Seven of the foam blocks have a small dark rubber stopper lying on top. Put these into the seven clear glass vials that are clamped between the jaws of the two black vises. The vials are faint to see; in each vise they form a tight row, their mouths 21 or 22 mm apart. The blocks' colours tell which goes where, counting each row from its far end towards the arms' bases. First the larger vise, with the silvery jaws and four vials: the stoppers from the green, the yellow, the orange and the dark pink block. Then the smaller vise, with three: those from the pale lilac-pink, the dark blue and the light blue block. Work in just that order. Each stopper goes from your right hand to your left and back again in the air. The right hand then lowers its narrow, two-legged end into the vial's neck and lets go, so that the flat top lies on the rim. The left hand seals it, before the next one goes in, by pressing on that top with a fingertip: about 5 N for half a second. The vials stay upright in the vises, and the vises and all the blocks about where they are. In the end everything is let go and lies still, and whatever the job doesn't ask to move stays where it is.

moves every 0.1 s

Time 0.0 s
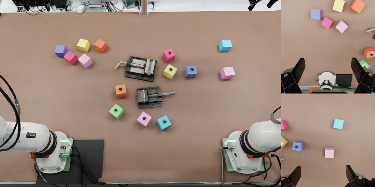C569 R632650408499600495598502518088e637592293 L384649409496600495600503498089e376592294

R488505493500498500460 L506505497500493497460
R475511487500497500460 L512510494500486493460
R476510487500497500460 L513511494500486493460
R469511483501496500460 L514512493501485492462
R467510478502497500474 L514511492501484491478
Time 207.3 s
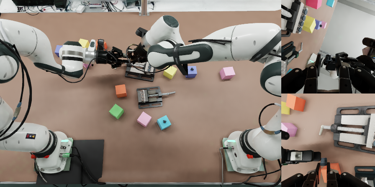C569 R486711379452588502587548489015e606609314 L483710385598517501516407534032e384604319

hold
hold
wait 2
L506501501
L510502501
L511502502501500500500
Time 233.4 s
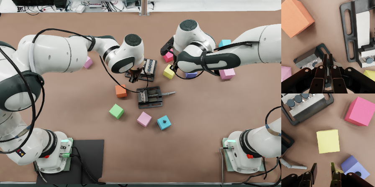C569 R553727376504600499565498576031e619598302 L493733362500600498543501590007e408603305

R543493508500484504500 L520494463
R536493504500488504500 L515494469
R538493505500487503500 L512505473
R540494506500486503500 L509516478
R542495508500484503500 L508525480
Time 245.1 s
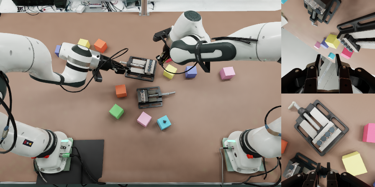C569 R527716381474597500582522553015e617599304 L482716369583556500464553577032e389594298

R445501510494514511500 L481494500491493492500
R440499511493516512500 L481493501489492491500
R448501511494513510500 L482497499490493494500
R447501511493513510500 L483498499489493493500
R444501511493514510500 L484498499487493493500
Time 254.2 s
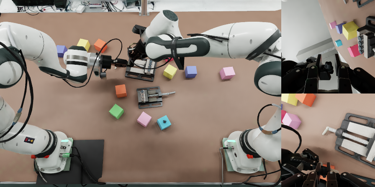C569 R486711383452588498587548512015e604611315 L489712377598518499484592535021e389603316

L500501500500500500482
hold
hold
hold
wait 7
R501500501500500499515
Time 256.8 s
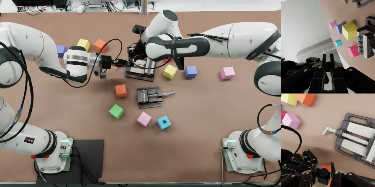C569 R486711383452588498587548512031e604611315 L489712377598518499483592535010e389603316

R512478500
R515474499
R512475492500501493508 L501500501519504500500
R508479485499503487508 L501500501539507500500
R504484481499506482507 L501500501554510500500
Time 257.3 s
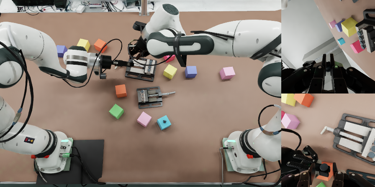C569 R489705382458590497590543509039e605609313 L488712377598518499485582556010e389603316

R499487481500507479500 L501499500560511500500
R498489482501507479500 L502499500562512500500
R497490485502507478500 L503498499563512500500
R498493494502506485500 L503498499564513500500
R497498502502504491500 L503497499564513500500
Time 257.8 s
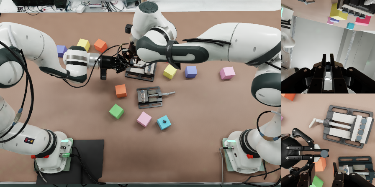C569 R488701373480598498598520501038e599610309 L488713377598518500498513599010e389603316

R497508508502502496500 L503497499544509500500
R499515510502501498500 L503496500525505500500
R499516509 L503496500510503499500
R498514507 L503496500504502499500
R496512507 L503496500
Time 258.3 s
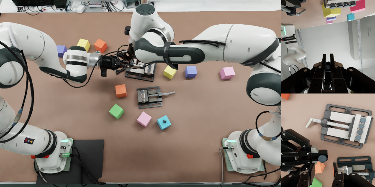C569 R488705374482598497598518500038e597612310 L488713377598518500503484599010e390603316

R496510507503500500500 L503496500
R496509507503500500500 L503497500
R496508506503500500500 L502498500
R496508506504500500500
R496507506504500500500
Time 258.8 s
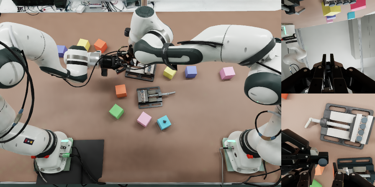C569 R488708374482598497598518500038e596613310 L489712377598518499504483598010e390603316

R496506506504500500500
R497504505503500500500
R498503505503500500500
R498502506503500500500
R498501506503500500500
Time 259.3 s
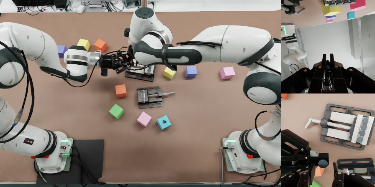C569 R487709374482598498598518500038e596613311 L489712377598518499504483598010e390603316

R498501505
R498501503
hold
hold
hold
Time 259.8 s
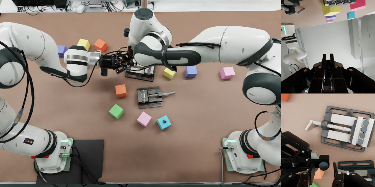C569 R487709375482598500598518501038e595613311 L489712377598518499504483598010e390603316

hold
hold
hold
hold
hold
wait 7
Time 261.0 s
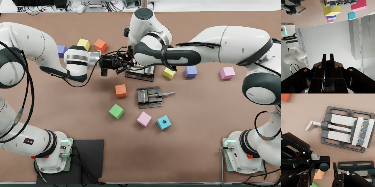C569 R487709376482598500598518501038e595613311 L489712377598518499504484599010e390603316

R501499499500500499477
R501499499500500499477
R501499499500500499478
R501500499500500500493
hold
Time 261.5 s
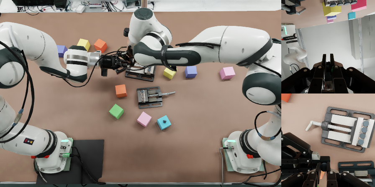C569 R487709376482598500598518501015e595613311 L489712377598518499504484599010e390603316

hold
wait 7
L500500500500500500521
L500500500500500500521
L500500500500500500519
L501500499500500500505
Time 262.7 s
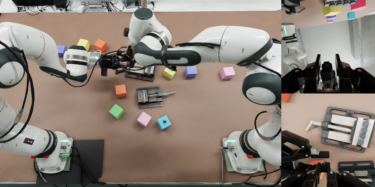C569 R487709376482598500598518501015e595613311 L489712377598518499504484599032e390603316

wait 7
L495499500
L490498500
L475496500
L461493500
R505505488500499498500 L452491499501499504500
R511511476500498497500 L448488497502499509500
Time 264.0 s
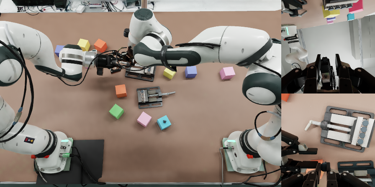C569 R487710375483599500599517501015e595613310 L480713379598519498505483598032e387602316

R515517464500498495500 L459487494503499514500
R518519457501497495500 L470486492503499517500
R518516459502497495500 L479489492504499518500
R520515459503497495500 L485495492504500519475
R521515460503497495500 L488501492504500519475
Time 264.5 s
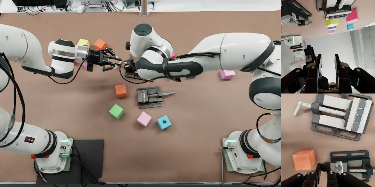C569 R492718361489599498599511504015e597610306 L471711379593536497510482598021e384597306

R521515460503497495500 L490505494504500519478
R520517460503497495500 L492507495504500519494
R520519461502497495500 L494508496504500519500
R518520462502497495500 L496507497504500519500
R514528472502497496500 L498505499504500519500
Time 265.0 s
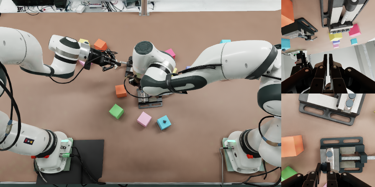C569 R499727346496600498600504507015e598606301 L469716378582557497516481597006e386595301

R510535480503497497500 L499504501504500519494
R506538488503498497500 L500503503505500518514
R502533494502499498500 L502505504505501520500
R497527499 L503507504505501522500
R494520503 L504508505505502524490
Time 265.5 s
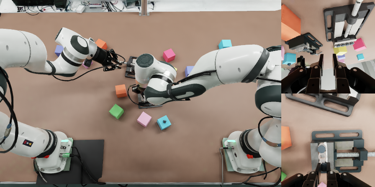C569 R503737341499600499600501509015e596607301 L469720378565576496525484596020e388594299

R493515504 L506508507506502524486
R492510504 L507510508505502524488
R492507503 L508512509505502524500
R492506503 L508514510505502523500
R492505503 L509515512505502523500
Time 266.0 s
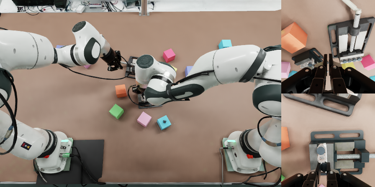C569 R503739341499600498600501509015e596608302 L470724378535594497534490593006e392595300

R492505503 L509514512504503521494
R492505503 L509512511503503518514
R492505503 L508510509501503516500
R493504502 L507508508501502515500
R494502503 L506507508501502515490
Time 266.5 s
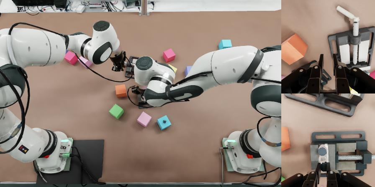C569 R502740341499600500600501509015e595609302 L471729380512599500540496592020e398599304

R495501503 L507507507501502515486
R497499502 L507504506500502511488
R500499501 L507502506500501507500
L505500505501501503500
R502499499 L503498505
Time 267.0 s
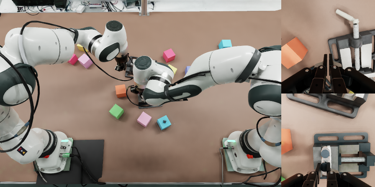C569 R500741342499600500600501509015e594610303 L473732381501600499542500591006e403602307

R502499499 L502497503
R502499499 L503496502
R502499499 L503496501
R502499499 L502497500
R502499499
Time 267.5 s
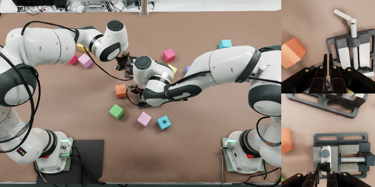C569 R501741342499600500600501509015e594610303 L474731381500600500542500591006e403602307

R502499499
R502499499
R501499499
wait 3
R500500500
R499501501
R500502501
R500503501
R500503501
R500504500
R500504500
R500504500
R500505500
R500505500
R500505500
R499505500
R499504500
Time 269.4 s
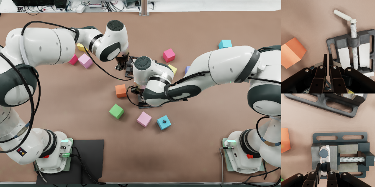C569 R501742342500600500600500510015e593610303 L473731381500600500542500591006e403602307

R498502501
R498501501
R497500502
R497500502
R498500501
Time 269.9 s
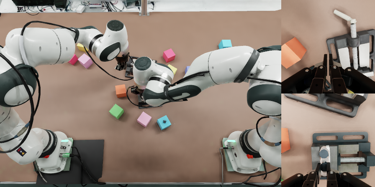C569 R501742342500600500600500510015e593610303 L473731381500600500542500591006e403602307

hold
R499501501
R500501500
R500502500
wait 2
R500501500
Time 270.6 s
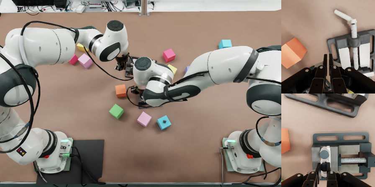C569 R501743342499600500600501509015e593611303 L473731381500600500542500591006e403602307

hold
R500501500
R500502500
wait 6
R500501500
R500502501
R500503501
R500504501
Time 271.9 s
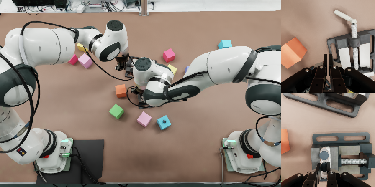C569 R501744342499600500600501509015e593611303 L473731381500600500542500591006e403602307

R499503501500499501515
R499502500500499501515
R500501500500499500514
hold
hold
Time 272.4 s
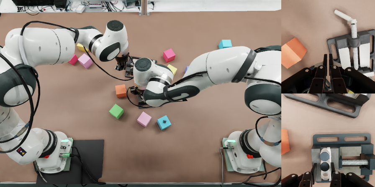C569 R501744342499600500600501510030e593611304 L473731381500600500542500591006e403602307

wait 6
R501499500
hold
R501485500
R501471500
R505458495499502500500
R509447489499504500500
R512449485499505500500
R522459474498507500500
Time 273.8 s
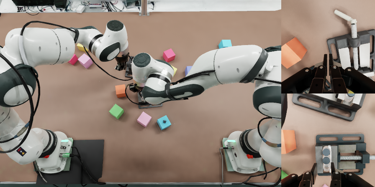C569 R500733342499600502600500510030e596607300 L473731381500600500542500591006e403602307

R531472464498509500500
R537482458497510500500
R542487454498510500500 L507500492
R543488454498511501500 L514500483
R541489455499511502500 L519501476
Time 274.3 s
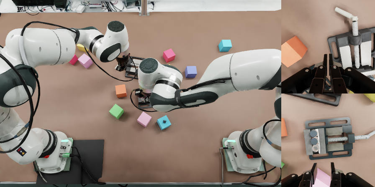C569 R510729330502600500600498502030e603600293 L475731379500600500543500590006e403602306

R541489456499511502500 L524500468
R541489456500511502500 L527499463
R540489457500511503500 L527498461
R539489457500511503500 L527498460
R539490458500511503500 L527498460
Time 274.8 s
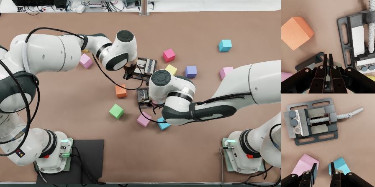C569 R521728316502600499600498494030e612594284 L485731366501600499543500590006e406601303

R539491459500511503500 L527498460
R531491470501509503500 L519498471
R526502477501508503500 L519499471
R521513481501508503500 L520500470
R519523482500508502500 L524500466
